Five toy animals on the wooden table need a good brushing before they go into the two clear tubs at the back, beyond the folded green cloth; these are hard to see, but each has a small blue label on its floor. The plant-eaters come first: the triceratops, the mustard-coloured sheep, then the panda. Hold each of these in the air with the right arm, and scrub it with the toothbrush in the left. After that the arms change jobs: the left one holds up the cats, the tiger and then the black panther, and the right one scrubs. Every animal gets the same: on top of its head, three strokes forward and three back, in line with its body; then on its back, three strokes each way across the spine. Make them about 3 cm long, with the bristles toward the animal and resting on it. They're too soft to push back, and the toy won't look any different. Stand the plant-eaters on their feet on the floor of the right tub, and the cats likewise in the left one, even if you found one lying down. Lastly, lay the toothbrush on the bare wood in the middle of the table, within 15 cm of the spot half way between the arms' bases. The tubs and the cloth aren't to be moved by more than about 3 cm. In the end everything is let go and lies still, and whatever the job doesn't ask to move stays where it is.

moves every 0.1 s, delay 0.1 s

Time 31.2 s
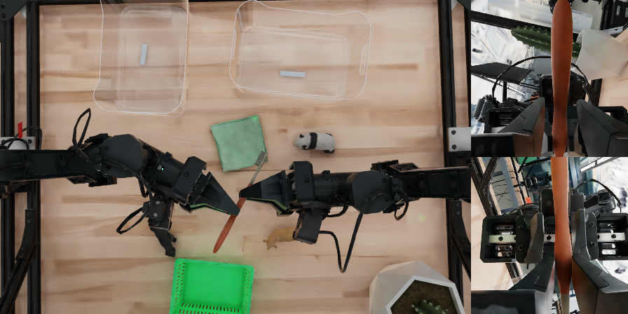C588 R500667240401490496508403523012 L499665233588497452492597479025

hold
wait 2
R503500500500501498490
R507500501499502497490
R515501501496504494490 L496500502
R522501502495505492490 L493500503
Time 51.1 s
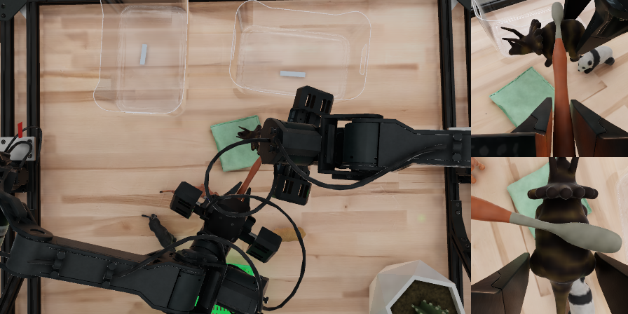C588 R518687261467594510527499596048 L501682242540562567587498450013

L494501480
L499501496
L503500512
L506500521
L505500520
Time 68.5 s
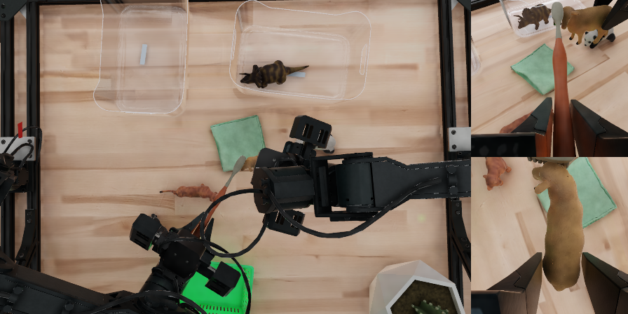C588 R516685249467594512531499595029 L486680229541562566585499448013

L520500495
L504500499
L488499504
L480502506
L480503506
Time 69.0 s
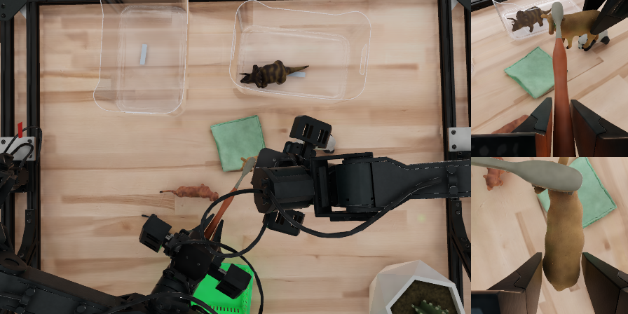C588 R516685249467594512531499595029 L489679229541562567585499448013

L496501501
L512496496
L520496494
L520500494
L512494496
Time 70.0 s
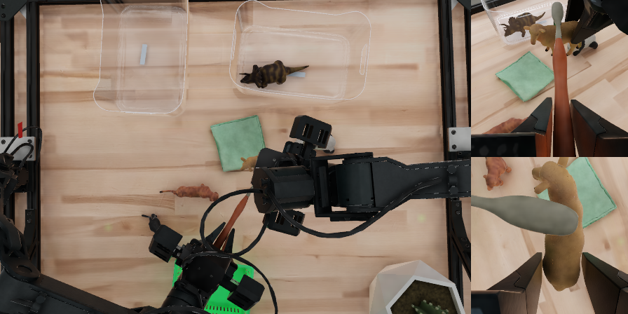C588 R516685249467594512531499595029 L495676225541562566585499448013

L502520498
L501513500
L503505508
L505502516
L506500520
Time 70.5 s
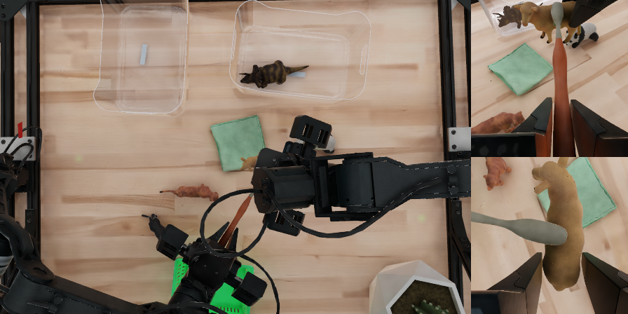C588 R516685249467594512531499595029 L496682226541562567586499448013

L506499520
L501500504
L496500488
L493500479
L494500480
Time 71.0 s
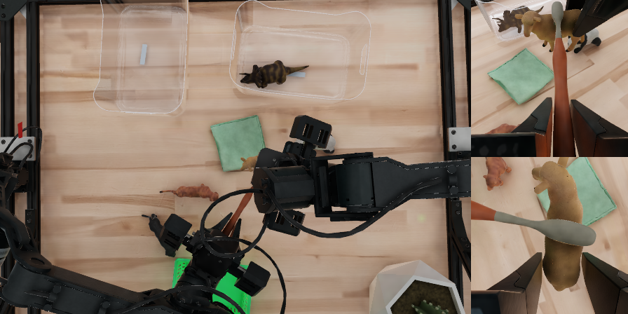C588 R516685249467594512531499595029 L497682228541562566585499448013

L499500496
L504499512
L507499521
L506499520
L501500503
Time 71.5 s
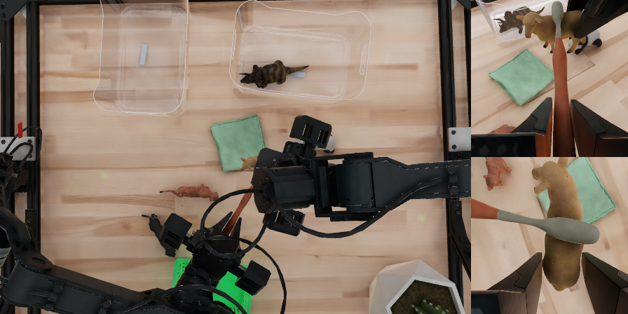C588 R516685249467594512531499595029 L497682229541562567586499448013

L496500488
L494500479
L494501480
L499500497
L503499513
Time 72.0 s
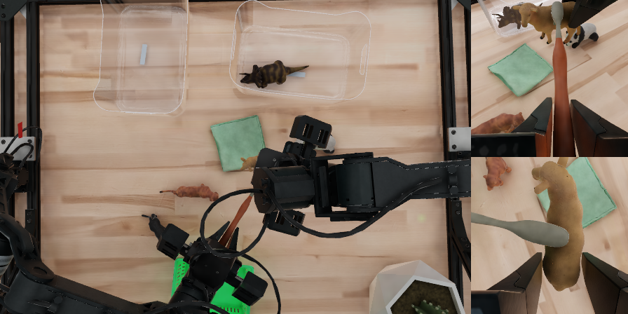C588 R516685249467594512531499595029 L496682225541562566585499448013

L506499522
L506500520
L501500503
L496500488
L494500478
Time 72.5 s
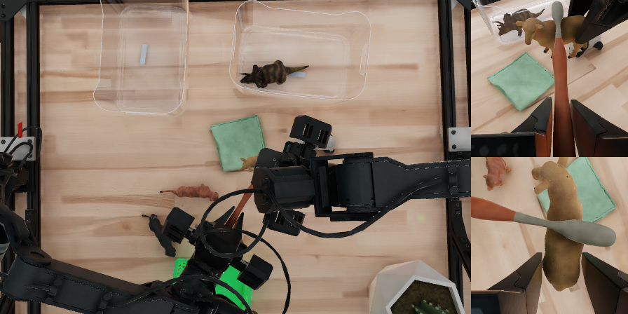C588 R516685249467594512531499595029 L497682230541562566585499448013

L494501482
L497500489
L498493496
L500487500
L500483500
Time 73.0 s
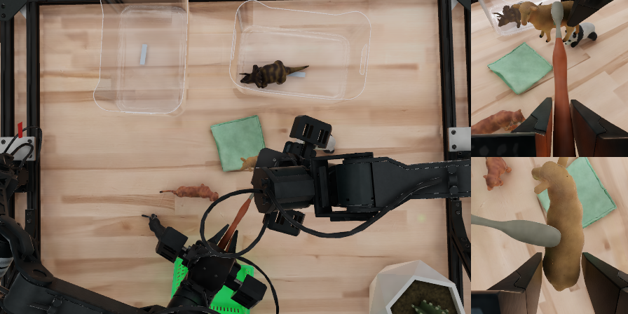C588 R516685249467594512531499595029 L496681224541562566586498448013

L500481500
L500487500
L500495500
hold
hold
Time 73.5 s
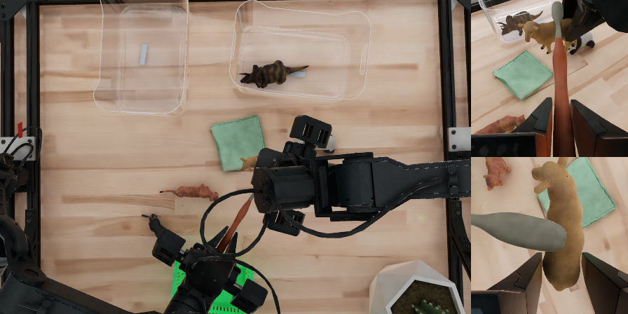C588 R516685249467594512531499595029 L495675224541562566586499448013

R501500503500501500490
R503500506
R507500514500502500490
R510500521
R513500527500502500490
R515500530
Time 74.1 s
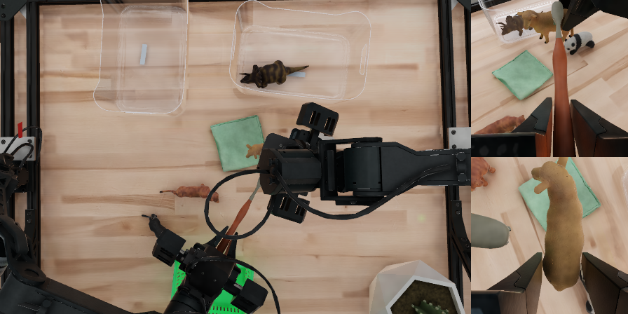C588 R519684256468594513534499594029 L496675224541562566586499448013

R515500532499503500490
R515501532
R515499532500503500490
R515499532
R511500532500502500490
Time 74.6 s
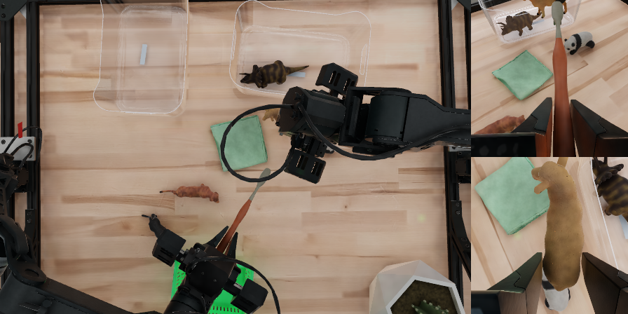C588 R526684272468594514538499592029 L496675224541562567586499448013

R507500532500503500490
R502499534
R499499534500502501490
R496499535500502501490
R495499535500503500490
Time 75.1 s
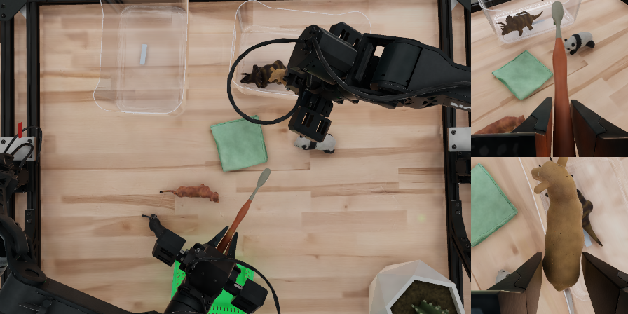C588 R528684287468594515541500591029 L496675224541562567586499448013

R495498535
R496499534500502500490
R495500533
R495500533500502500490
R495505528
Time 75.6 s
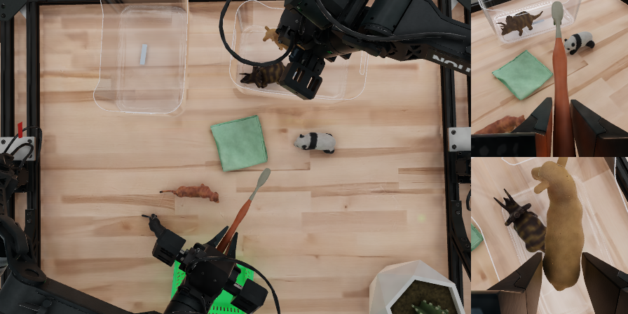C588 R525683306468594516546500589029 L496675224541562567586499448013

R497512523499502500490
R498522514
R498528508
R498532503
R499535501
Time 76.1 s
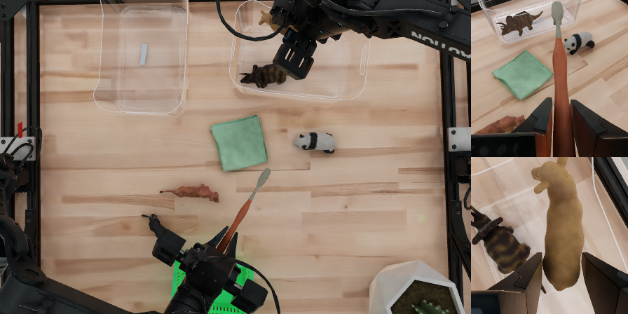C588 R524692314469594516547501588029 L496675224541562567586499448013

R500533500
R500529500
R500521500
R499517500
R499510500
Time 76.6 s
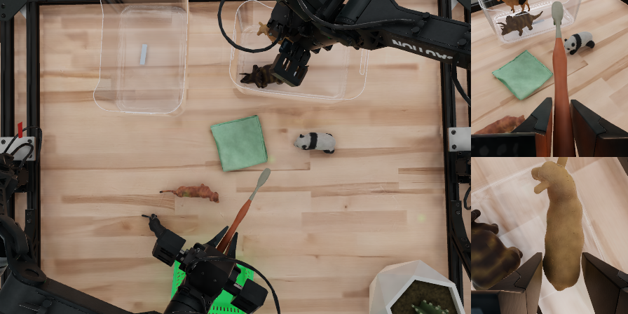C588 R524706314469594516547501588029 L496675224541562567586499448013

R500506500
R500502500500500501514
R501502500500500500514
R500501500500500500512
hold
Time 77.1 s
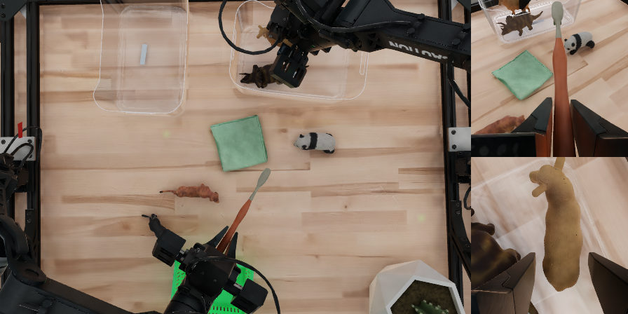C588 R524708314468594516547501588039 L496675224541562567586499448013

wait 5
R500499500
R500497500
R500490500
R500483500
R501475499
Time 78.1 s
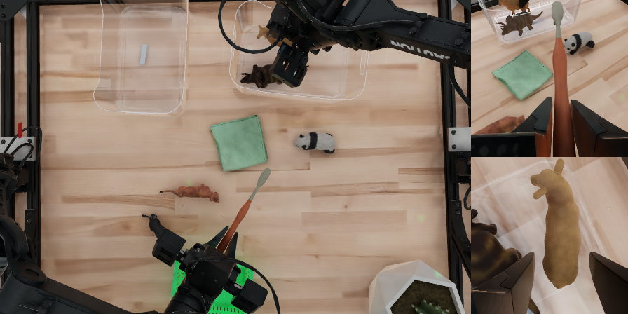C588 R524707314469594516547501588040 L496675224541562567586499448013

R501469500
R501466499
R501467497
R504474491502499499500
R506481485504497498500
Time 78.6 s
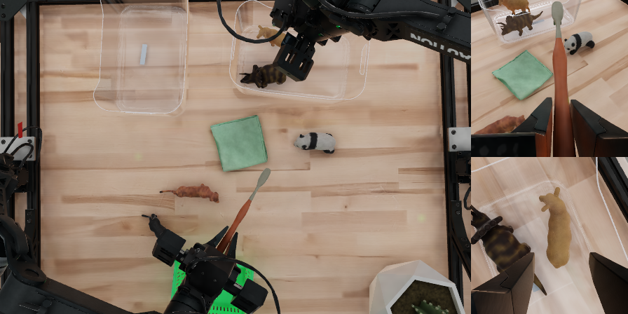C588 R524692313468594516547501588040 L496675224541562567586499448013

R509490477505496497506
R512496472506496497506
R513499469507496497506
R512500469507495497500
R513501468507495497500
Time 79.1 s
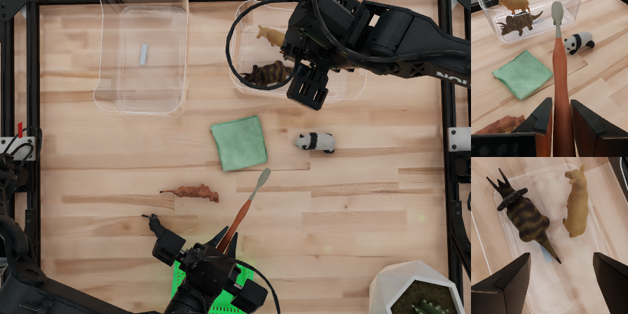C588 R529687300471593523540489591047 L496675224541562567586499448013

R513501468507495497500
R513504468506496497505
R512505468505496498505
R512508469504497498505
R511510469503498499500
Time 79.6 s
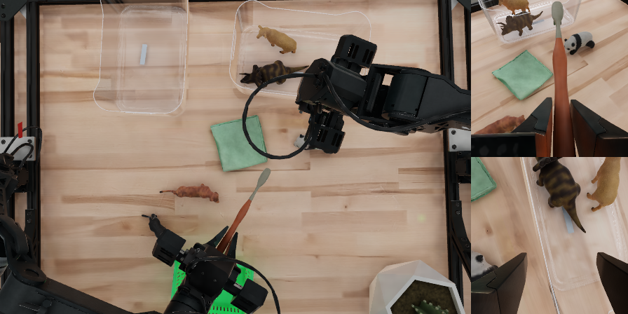C588 R536688284473591531532478592052 L496675224541562567586499448013

R511511469502498499500
R512512469502498499500
R511511471502498499505
R509509476502499499505
R507507481502499499500
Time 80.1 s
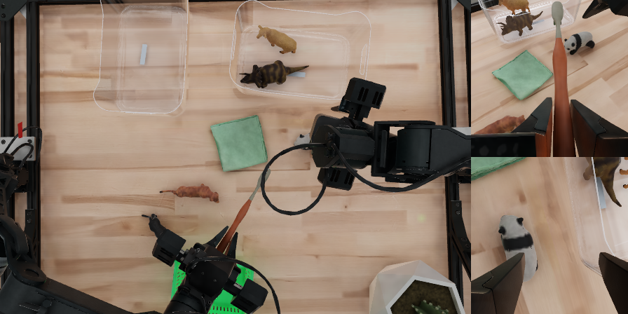C588 R542694270473590534528473592056 L496675224541562567586499448013

R504504489
R503504491
R503503491
R504503490501499500500
R504503493
